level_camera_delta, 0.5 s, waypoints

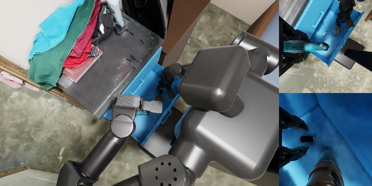R 175 1200 359, 0 100 0, -95 0 -30, 54. L -36 813 125, 0 100 0, -10 0 -99, 33. Camera 835, 0 96 27, 100 0 0

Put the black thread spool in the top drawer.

R499530503500495500501 L500500500500500500467
